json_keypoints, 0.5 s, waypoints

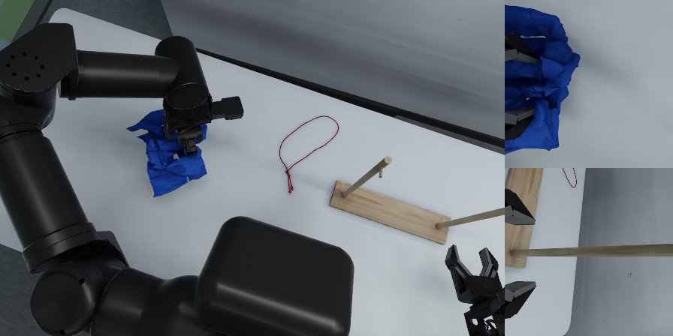R 308 -458 158, 90 23 -37, 23 -97 -4, 70. L 345 287 172, -10 14 -99, -82 -58 0, 55. Camera 105 26 1122, 23 8 -97, 32 -95 0
{"right": {"points": [200.2, -486.4, 202.4, 297.7, -414.7, 160.3, 318.8, -502.2, 156.4]}, "left": {"points": [356.7, 269.9, 290.6, 314.7, 264.9, 172.3, 375.5, 308.1, 172.4]}}

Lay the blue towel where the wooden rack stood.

{"right": {"points": [200.3, -486.5, 202.4, 297.8, -414.8, 160.2, 318.8, -502.3, 156.3]}, "left": {"points": [364.0, 408.3, 265.7, 338.3, 414.9, 147.4, 366.3, 435.4, 147.5]}}
